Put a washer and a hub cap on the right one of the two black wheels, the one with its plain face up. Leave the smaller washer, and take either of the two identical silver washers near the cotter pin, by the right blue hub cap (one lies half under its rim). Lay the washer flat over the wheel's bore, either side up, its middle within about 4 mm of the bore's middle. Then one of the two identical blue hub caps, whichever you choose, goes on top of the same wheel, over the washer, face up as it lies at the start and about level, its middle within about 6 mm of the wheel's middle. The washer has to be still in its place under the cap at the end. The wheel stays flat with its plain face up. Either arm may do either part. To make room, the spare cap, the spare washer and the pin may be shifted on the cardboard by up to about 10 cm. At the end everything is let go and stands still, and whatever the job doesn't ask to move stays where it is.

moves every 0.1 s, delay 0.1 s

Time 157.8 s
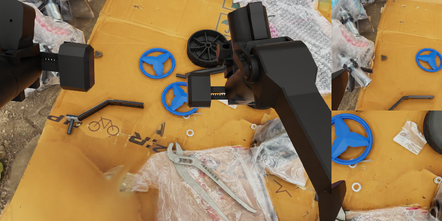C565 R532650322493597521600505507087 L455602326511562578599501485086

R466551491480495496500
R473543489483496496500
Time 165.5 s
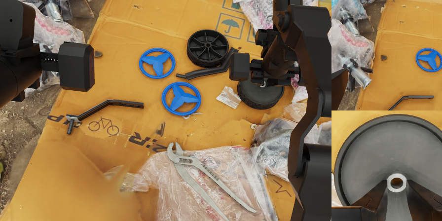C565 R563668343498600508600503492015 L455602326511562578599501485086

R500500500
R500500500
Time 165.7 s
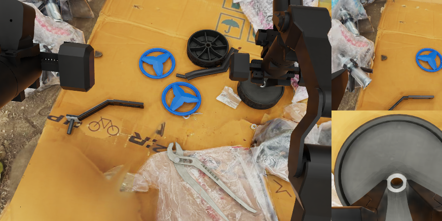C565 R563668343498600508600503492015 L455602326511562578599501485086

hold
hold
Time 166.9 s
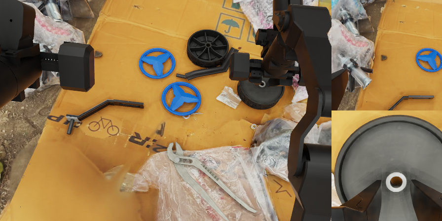C565 R563668343498600509600503492032 L455602326511562578599501485086

R494483499513500499532
R491482497513500499510
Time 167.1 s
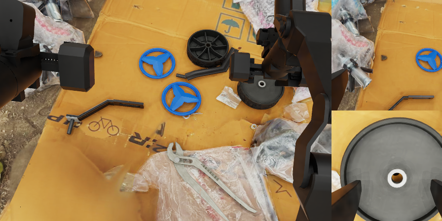C565 R562665343499599517600503492064 L455602326511562578599501485086

R488483495513500498500
R486482494513500498500
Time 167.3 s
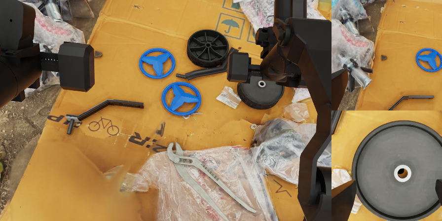C565 R560661342500596528600503492069 L455602326511562578599501485086

R491489497508500499500
R496496499
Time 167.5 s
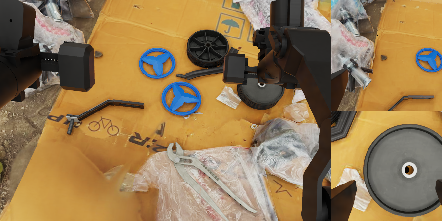C565 R557658342500594535600502493069 L455602326511562578599501485086

hold
hold
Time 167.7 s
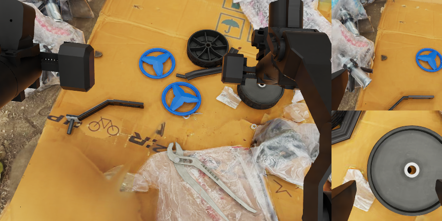C565 R557658342501594535600502492069 L455602326511562578599501485086

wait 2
R494501503499498500500
R480503513499493500500
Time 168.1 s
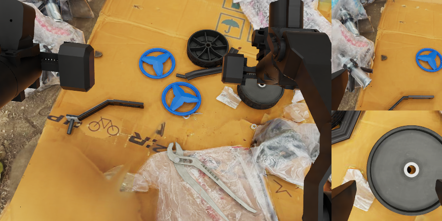C565 R557658342500594534600502493069 L455602326511562578599501485086

R460505524500486500500
R441508530500480500500
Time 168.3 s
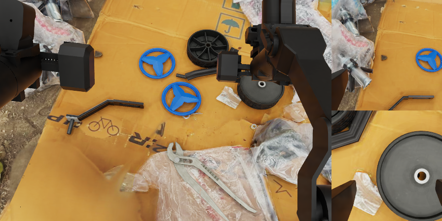C565 R552659345499594534600502498069 L455602326511562578599501485086

R427511530500477500500
R420514525500475500500
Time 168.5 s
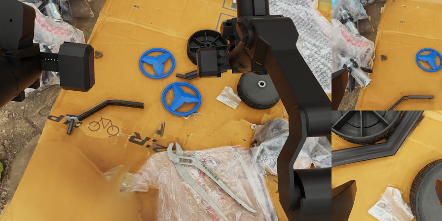C565 R540661352493594533599502513069 L455602326511562578599501485086

R419517518500476500500
R425518510500478500500
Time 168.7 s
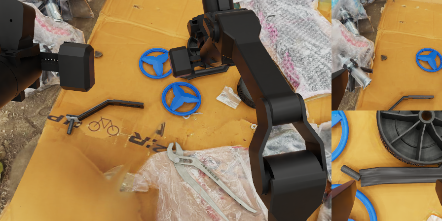C565 R523664357487594532595503530069 L455602326511562578599501485086

R440515504500483500500
R464510501500490500500
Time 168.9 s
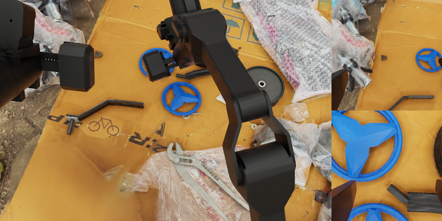C565 R506669358482594529589503546069 L455602326511562578599501485086

R486504500500496500500
R498501500
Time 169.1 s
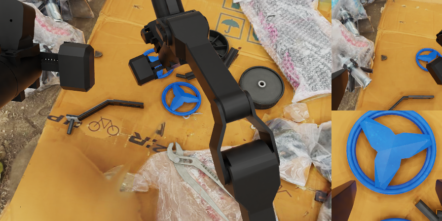C565 R502670358481594528587503549069 L455602326511562578599501485086

hold
hold
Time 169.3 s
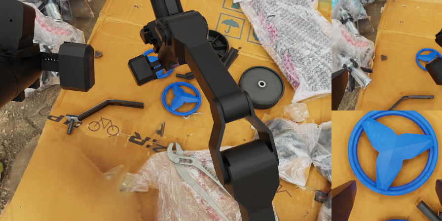C565 R503670358481594528587503549069 L455602326511562578599501485086

hold
R500502501500500499517
R500503501500500500517
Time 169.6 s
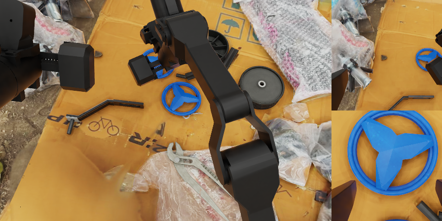C565 R503670358481594528587503549074 L455602326511562578599501485086

R499505501500500500507
R499505500
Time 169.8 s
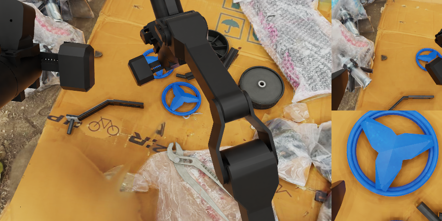C565 R503671359481594528587503549086 L455602326511562578599501485086

R499504500
R499504500
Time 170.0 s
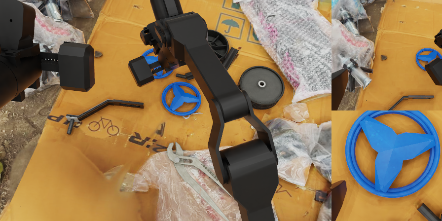C565 R503672359481594528587503549086 L455602326511562578599501485086

R499504501
R499504501
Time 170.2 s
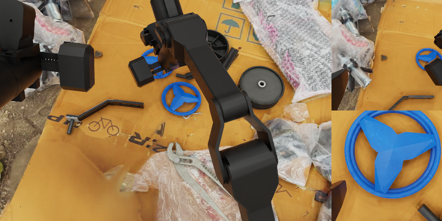C565 R503672359481594528587503549086 L455602326511562578599501485086

R499505501
R499505500500499500500
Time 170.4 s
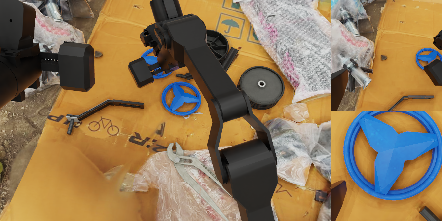C565 R502673359481594528587503549086 L455602326511562577599501485086

R499504500
R499504500
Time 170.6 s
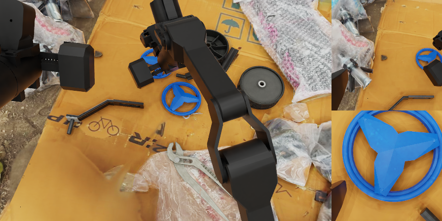C565 R502674359481594528587503550086 L455602326511562577599501485086

R499504500
R500505500
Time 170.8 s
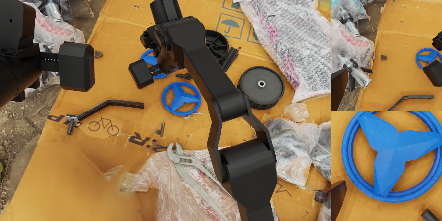C565 R502675359481594528587503550086 L455602326511562577599501485086

R500503500
R500503500
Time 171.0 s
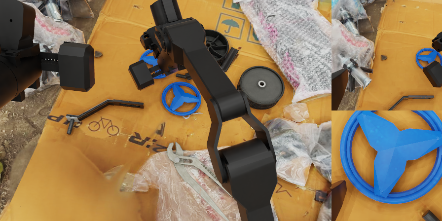C565 R502676359481594528587503550086 L455602326511562577599501485086

R499504500
R499503500
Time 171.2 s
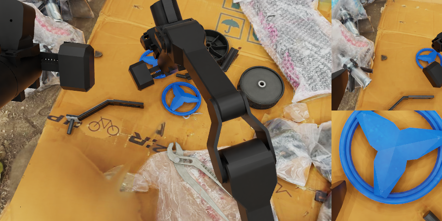C565 R502676359481594528587503550086 L455602326511562577599501485086

R500503500
R500500500
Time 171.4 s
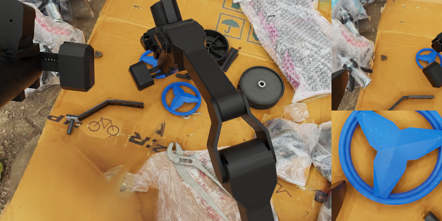C565 R502676359481594528587503550086 L455602326511562577599501485086

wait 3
R498500503
R497500505
R497500506
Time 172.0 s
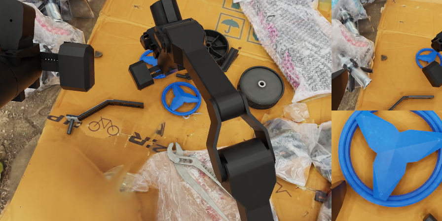C565 R502676360481594528587503550086 L455602326511562577599501485086

R497500505
R498500503500500500492
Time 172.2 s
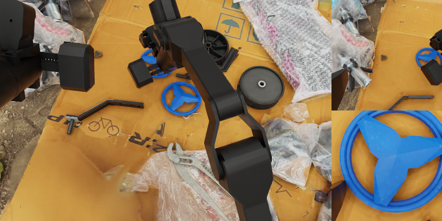C565 R501676361481594528587503550086 L455602326511562577599501485086

R500501501500500500492
R500501500500500500494
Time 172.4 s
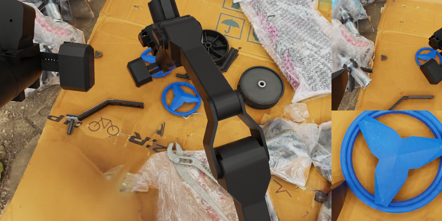C565 R501676361481594528586503550084 L455602326511562577599501485086

R500501499500500500495
R500500500500500500495
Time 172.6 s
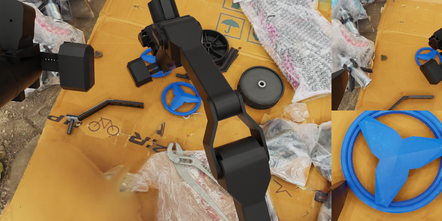C565 R501676361481594528586503550084 L455602326511562577599501485086

R500502499499500500495
R501497499500500500505
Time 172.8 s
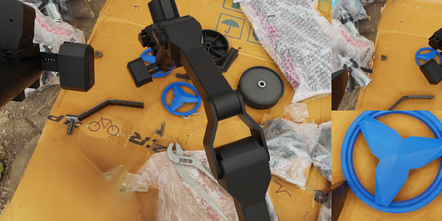C565 R501676361481594528586503550084 L455602326511562577599501485086

R502492499
R504482497
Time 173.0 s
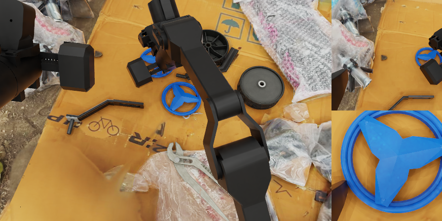C565 R501676361481594527586503550084 L455602326511562577599501485086

R508474496
R516467491
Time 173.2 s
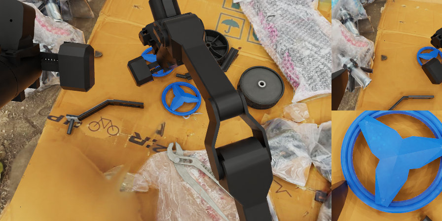C565 R502672360481594527586503550084 L455602326511562577599501485086

R523465487
R515478491
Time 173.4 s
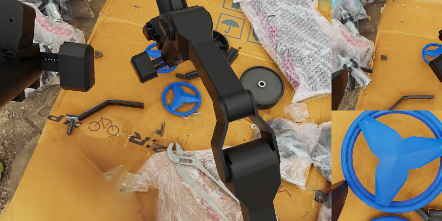C565 R506666358481594528586503550084 L455602326511562577599501485086

R504492497
hold
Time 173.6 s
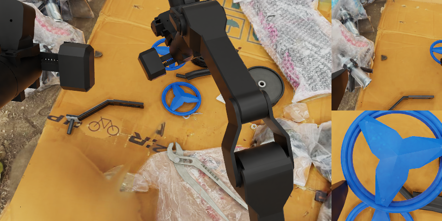C565 R509662357481594528587503550084 L455602326511562577599501485086

hold
hold
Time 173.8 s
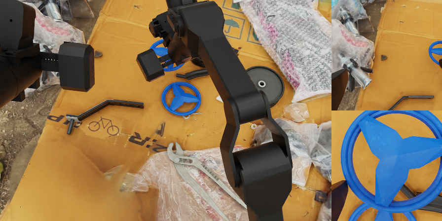C565 R508662357481594528586503551084 L455602326511562577599501485086

hold
R505499500500502500500
R518499500500505500500
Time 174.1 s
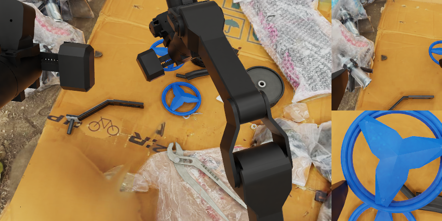C565 R508662357481594528586503550084 L455602326511562577599501485086

R536499499500510500500
R552499497500515500500
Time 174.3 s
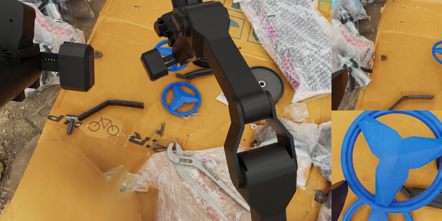C565 R513662357482594528588503547084 L455602326511562577599501485086

R562501491500518500500
R568501485500520500500
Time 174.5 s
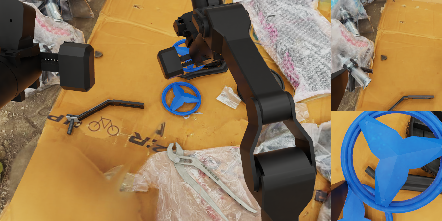C565 R524662355485594530593503536084 L455602326511562577599501485086

R569503479500521500500
R566504474500521499500
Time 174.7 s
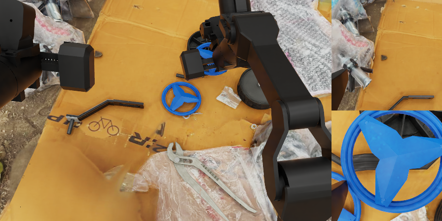C565 R541662351491594532598503519084 L455602326511562577599501485086

R559505471500519500500
R547505472500516500500
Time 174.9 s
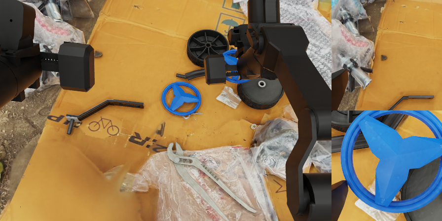C565 R551663346495594533600502509084 L455602326511562577599501485086

R535504477500513500500
R521503485500508499500
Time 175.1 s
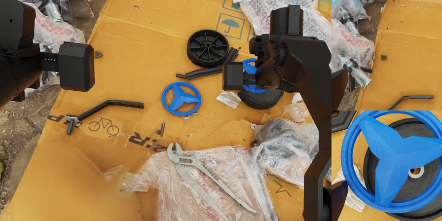C565 R559664340498594533600503498084 L455602326511562577599501485086

R509500494501503500500
R501500498
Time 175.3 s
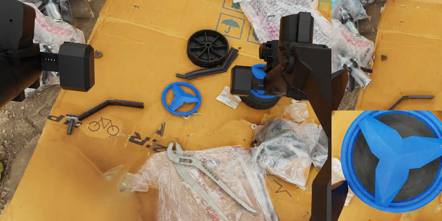C565 R563664338500594533600502493084 L455602326511562577599501485086

hold
hold
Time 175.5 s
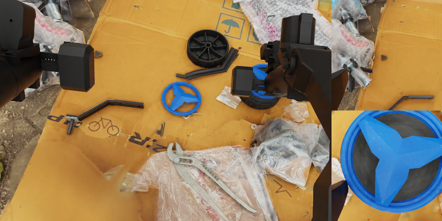C565 R563664337500594534600502493084 L455602326511562577599501485086

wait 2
R500502500
R501504500
R500504500
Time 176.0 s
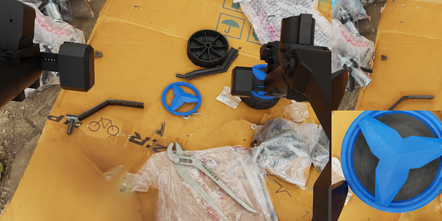C565 R563664337500594534600502493084 L455602326511562577599501485086

R500505500
R500505500
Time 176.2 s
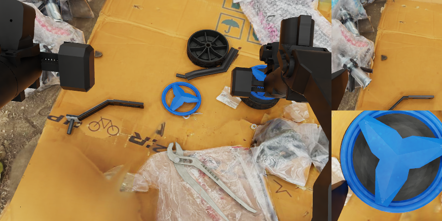C565 R563665337500594534600502493084 L455602326511562577599501485086

R500504500
R500504500
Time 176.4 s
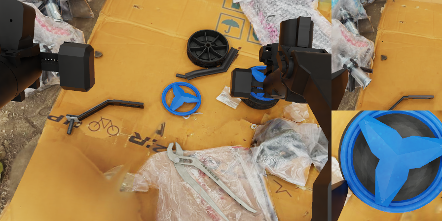C565 R563666337500594534600502493084 L455602326511562577599501485086

R500504500
R500504500
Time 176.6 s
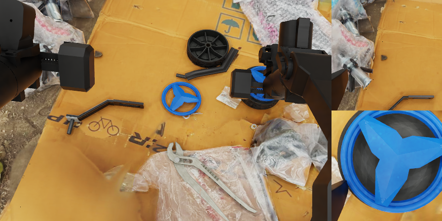C565 R563667337500594534600502493084 L455602326511562577599501485086

R500504500
R501504500
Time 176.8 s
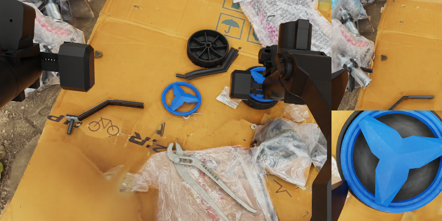C565 R563667337500594534600502493084 L455602326511562577599501485086

R500505500
R500505500
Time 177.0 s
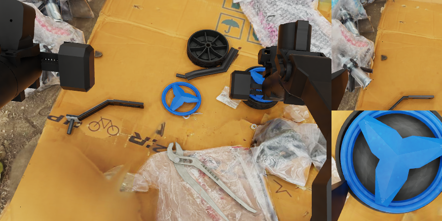C565 R563668337500594534600502493084 L455602326511562577599501485086

R500500500
R500500500
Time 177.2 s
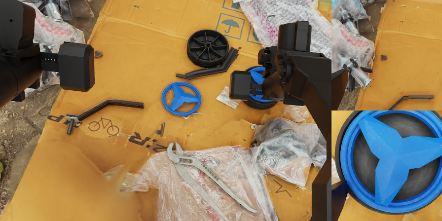C565 R563668337500594535600502493083 L455602326511562577599501485086

hold
hold
